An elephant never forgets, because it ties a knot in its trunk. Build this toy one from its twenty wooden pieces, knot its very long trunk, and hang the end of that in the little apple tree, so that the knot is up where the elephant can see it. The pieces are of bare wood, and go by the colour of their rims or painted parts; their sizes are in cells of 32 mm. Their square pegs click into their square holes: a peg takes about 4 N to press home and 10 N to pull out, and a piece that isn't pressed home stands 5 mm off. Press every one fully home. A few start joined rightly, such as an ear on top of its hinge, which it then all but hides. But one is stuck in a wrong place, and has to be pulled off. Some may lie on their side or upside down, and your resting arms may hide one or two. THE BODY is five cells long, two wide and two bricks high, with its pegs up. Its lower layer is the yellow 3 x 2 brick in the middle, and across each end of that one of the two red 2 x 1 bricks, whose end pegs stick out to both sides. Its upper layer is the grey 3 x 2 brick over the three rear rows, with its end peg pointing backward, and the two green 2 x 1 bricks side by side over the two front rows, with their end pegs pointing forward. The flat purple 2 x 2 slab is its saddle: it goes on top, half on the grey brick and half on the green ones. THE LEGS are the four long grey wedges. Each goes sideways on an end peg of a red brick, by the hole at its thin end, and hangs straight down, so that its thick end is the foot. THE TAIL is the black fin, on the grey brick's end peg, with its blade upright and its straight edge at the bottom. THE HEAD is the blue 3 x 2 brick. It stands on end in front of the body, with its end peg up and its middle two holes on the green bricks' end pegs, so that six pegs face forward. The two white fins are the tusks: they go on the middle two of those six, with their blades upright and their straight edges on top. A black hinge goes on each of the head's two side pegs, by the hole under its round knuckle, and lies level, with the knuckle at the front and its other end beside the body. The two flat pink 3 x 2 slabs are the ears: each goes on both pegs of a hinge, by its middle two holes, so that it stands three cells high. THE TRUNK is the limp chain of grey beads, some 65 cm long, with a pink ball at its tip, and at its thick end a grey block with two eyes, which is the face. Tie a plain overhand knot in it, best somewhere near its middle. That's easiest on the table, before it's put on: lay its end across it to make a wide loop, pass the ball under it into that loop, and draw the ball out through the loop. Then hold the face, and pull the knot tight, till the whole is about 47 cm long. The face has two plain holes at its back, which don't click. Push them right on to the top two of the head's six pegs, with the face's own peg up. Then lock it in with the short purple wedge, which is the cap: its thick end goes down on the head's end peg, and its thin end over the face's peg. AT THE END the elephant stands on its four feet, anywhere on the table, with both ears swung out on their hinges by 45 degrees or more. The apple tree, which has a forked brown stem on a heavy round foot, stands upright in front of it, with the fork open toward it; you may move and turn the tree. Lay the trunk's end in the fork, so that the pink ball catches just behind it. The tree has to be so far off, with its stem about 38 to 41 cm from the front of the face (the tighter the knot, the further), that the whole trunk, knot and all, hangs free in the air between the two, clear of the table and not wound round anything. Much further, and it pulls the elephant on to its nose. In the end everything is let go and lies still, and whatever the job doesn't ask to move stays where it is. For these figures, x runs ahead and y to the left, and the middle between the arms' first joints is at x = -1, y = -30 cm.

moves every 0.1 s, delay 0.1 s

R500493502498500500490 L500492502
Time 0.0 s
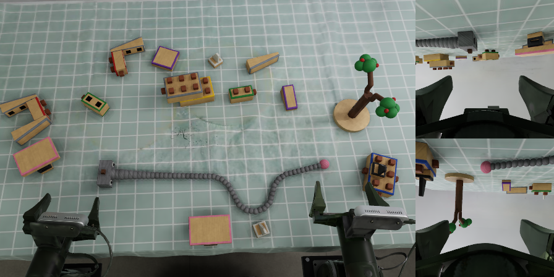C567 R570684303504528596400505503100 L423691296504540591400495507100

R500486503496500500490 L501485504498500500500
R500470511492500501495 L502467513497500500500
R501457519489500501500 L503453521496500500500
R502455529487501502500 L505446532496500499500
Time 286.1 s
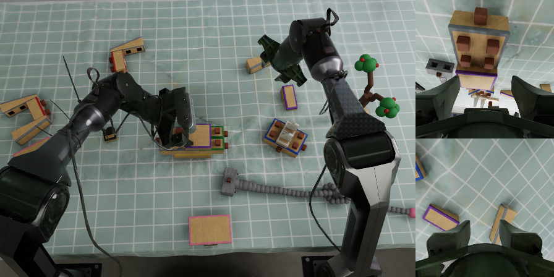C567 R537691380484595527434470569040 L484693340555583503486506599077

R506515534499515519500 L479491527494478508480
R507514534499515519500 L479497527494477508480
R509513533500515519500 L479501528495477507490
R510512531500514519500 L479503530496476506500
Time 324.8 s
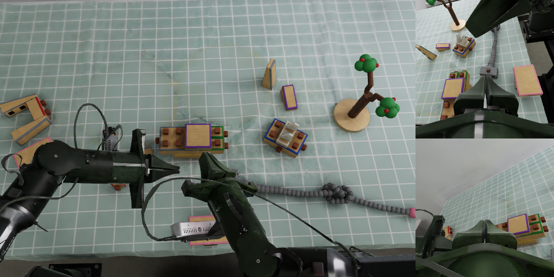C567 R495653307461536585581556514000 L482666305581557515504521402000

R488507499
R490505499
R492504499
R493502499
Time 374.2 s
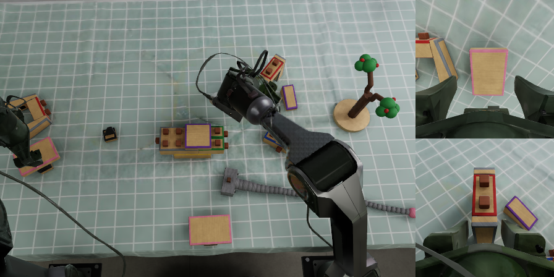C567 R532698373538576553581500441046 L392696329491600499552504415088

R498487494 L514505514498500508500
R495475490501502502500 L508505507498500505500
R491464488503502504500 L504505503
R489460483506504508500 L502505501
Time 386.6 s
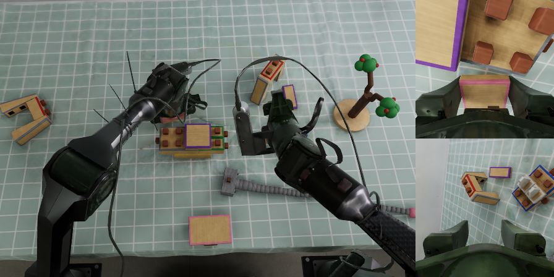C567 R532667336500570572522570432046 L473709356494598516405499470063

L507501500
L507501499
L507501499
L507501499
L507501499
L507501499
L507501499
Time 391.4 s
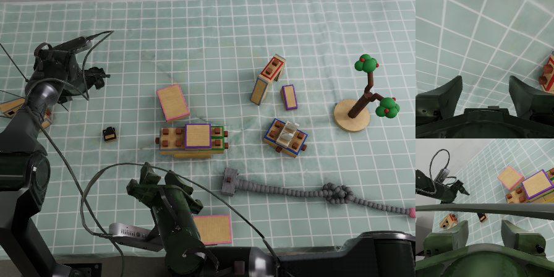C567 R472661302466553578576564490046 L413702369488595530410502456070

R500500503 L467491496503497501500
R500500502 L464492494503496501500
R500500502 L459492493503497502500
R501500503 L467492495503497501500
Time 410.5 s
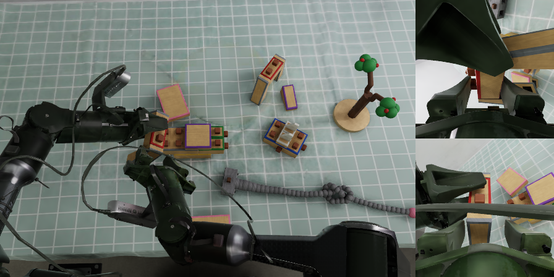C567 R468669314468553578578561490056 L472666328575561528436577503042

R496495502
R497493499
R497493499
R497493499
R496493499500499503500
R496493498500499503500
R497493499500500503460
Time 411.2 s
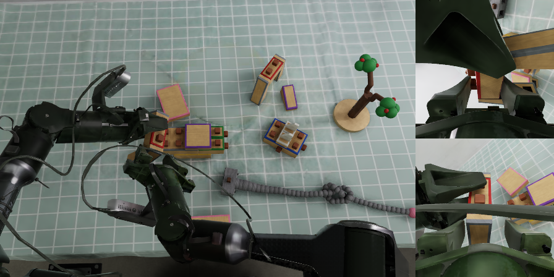C567 R468670314468553578578561490056 L472666328575561528436577503042

R497493499500500503460
R498494499500500502460
R501497499499501501470
R501497499499501501470
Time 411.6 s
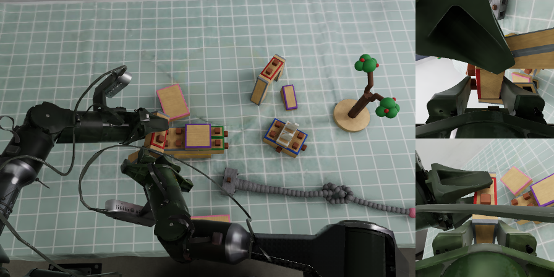C567 R467669314466552578577563492031 L472666328575561527436577503042

R501497499499501501470
R501497499
R501497499
R501497499
R501497499
R500497499
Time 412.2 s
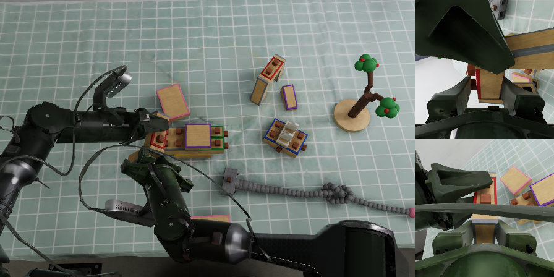C567 R467669314466553578578563491031 L472666327575561527436577503042

R500498500
R501498500
R500498500
R500498500
R500498500
R500498500
R500498500
R500498500
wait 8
L500500499500500500515
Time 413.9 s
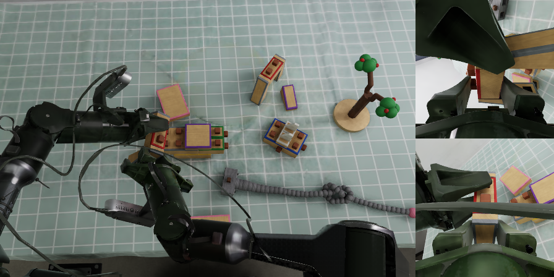C567 R467668314466553578577563491031 L472666327575561527437577503042

L500500500500500500515
L500501500500500500513
hold
L500502499
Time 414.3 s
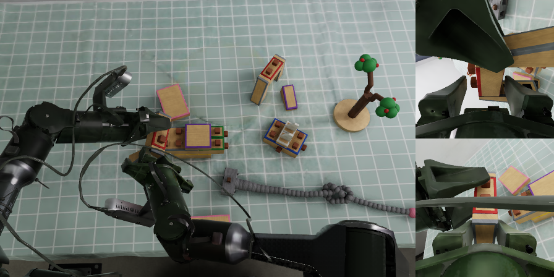C567 R467668314467553578577563489031 L472666327575560527436577505057

L500502499
L500502499
L499502499
L499502499
L495499500499498500500
L491495501
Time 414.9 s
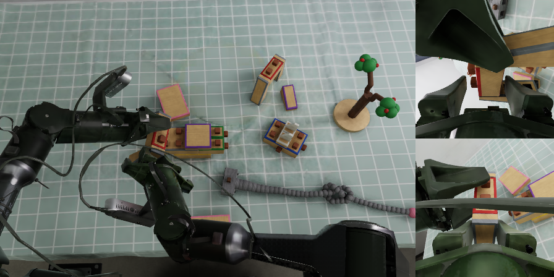C567 R467668314467553578577563489031 L472665327575560527436577505057

L481489503500497500500
L474484504500496501500
R497502499501499498490 L467485506500494501500
R496504499501498496490 L463487509500492501500
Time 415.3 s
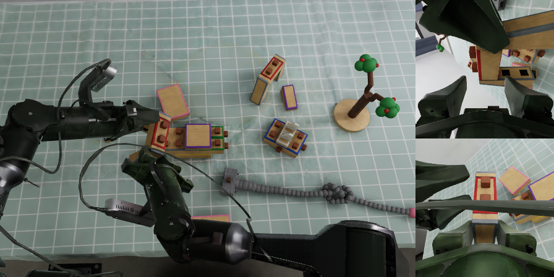C567 R467668314467553578577563490031 L466660330574559533436577504057

R496504499501498496490 L470493507499493501500
R493511498501497491490 L468496509499491501500
R490518497501496486490 L465498511498488500500
R490520497501496485490 L467499510498489500500
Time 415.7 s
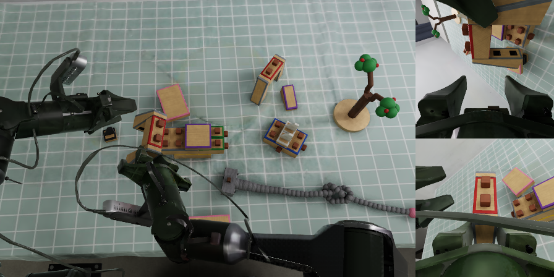C567 R465668313467553578581559495031 L453656334569558543436577499057

R490525495501495482490 L472500508498490500500
R488528494501494479490 L477500505498492500500
R487531492501493476490 L486501502498495500500
R488533491501493475490 L493502500498498500500
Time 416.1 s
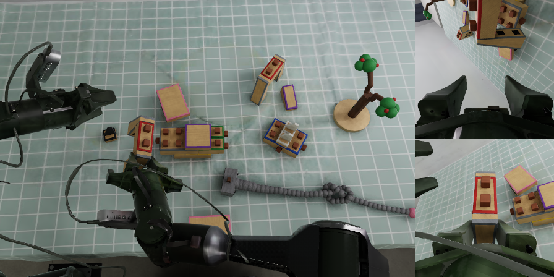C567 R460674312471556577591541504031 L445655337564558550437577493057

R489534490501493475490 L497503498
R490534489500492475490 L498503498
R492535489500492476490 L499504498
R494535490499493478490 L500504498
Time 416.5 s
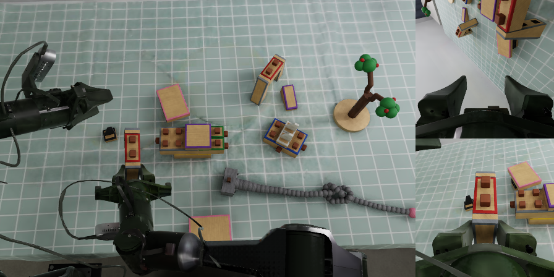C567 R456682309477560577597520513031 L444655337564558550437577492057

R498527493499496484490 L500504498
R500525495499498489490 L499504498
R502524497499500493490 L499504498
R502524498499500494490 L499504498
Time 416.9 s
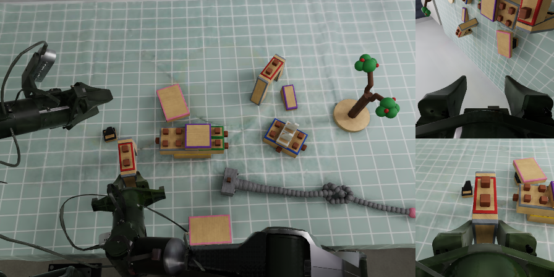C567 R454688307481563575598505520031 L444655337564558550437577493057

R503522498499500495490 L500504498
R502519498500500496490 L499504498
R502519498 L499504498
R503520498 L499504498
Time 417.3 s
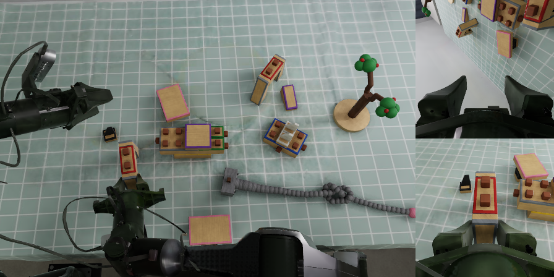C567 R453692307483563575598502521031 L444655337564558550437577492057

R503520499 L500503498
R504519499 L500503498
R504518499 L500504498
R504516499 L500503498
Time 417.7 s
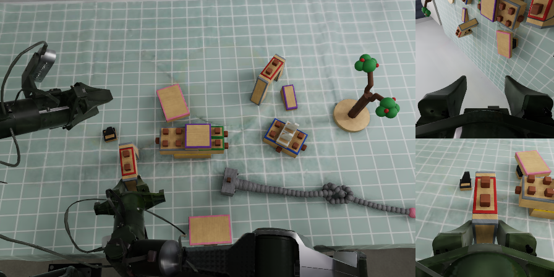C567 R453695306483563576598502521031 L444655337564558550437577492057

R504514499 L500503498
R504513499 L500503498
R504512499 L500503498
R504512499 L500503498
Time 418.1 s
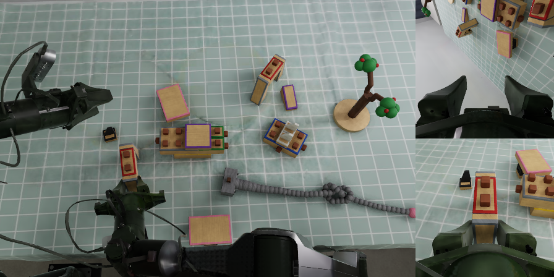C567 R453696306483563576598502521031 L444655337564558550436577492057

R504510499 L500503499
R503508499 L500502499
R503507499
R503507499
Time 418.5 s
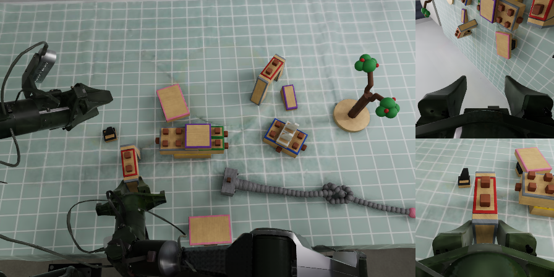C567 R454697306483563576598501521031 L444655336564559549436577492057

R503507499
R503507499
R503507499
R503506499
R502505499
R501504500
R501503500
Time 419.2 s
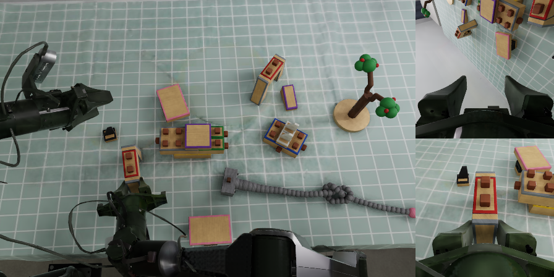C567 R454698306484564575598500521031 L444655336564559549437577491057

R501502500
R501502500
R501502500
R501502500
R501502500
R501502500
R501502500
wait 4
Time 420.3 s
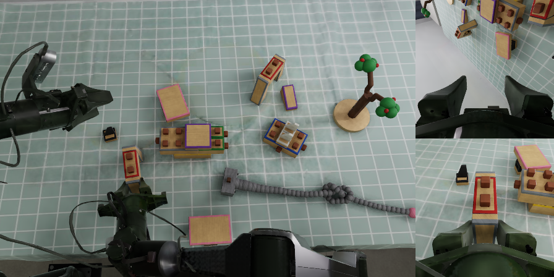C567 R454698306484564575598500520031 L444655336564559549437577491057

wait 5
R500500500500501500516 L499503501497498499475
R500500500500500500516 L498505502495497498475
R500499500500500500513 L496511505491494496487
R500498499 L495515507487491494500
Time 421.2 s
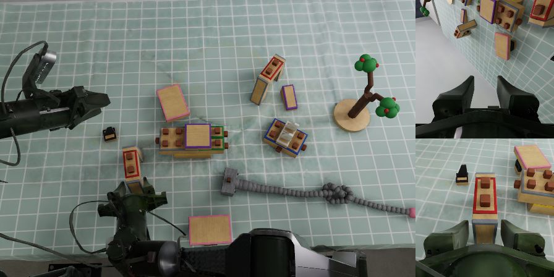C567 R454698306484564576598500521046 L444657337564560548438577486033

R501492496 L493517508484489493500
R501485493 L492519509482488493500
R502471492498502502500 L491519509482487493500
R502459492496503504500 L491518509483487494500
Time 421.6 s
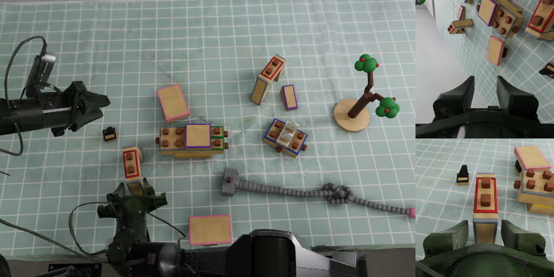C567 R454697305484563576598499521046 L442663338564563544447578466033

R500452499492505508500 L492516508484488494500
R498451505490505510500 L492515508486489495500
R498460507490504509500 L493511508489491496500
R500461510490504510500 L494510507490491497500
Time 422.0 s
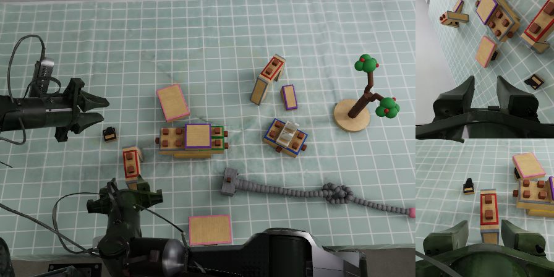C567 R453682305481568571598510516046 L440670340563566539460572444033

R501460511489503511500 L494510507490491497500
R500458511489503512500 L493510506490491497500
R504458513488504513540 L492513507488489496500
R508460515487505514540 L492516508485487495500
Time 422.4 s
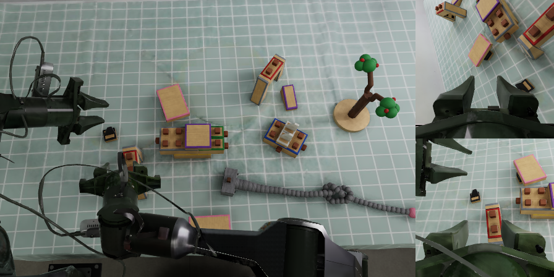C567 R452672309476573564597522511053 L439674341563568537468566433033

R516475518485508513528 L492518508484486495500
R522487520484511511509 L491519507483486495500
R526498520484514510500 L491519507484486496500
R526502518484515509500 L490519507484486496500
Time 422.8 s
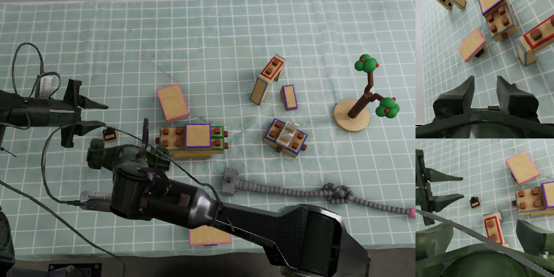C567 R459665317475580554594534494089 L437681342563571531485551415033

R527503516483516510500 L491519506484485496500
R527504515483516510500 L490519506483485497500
R527503513483516510500 L491519506483485497500
R526502512484517511500 L491520506483485497500
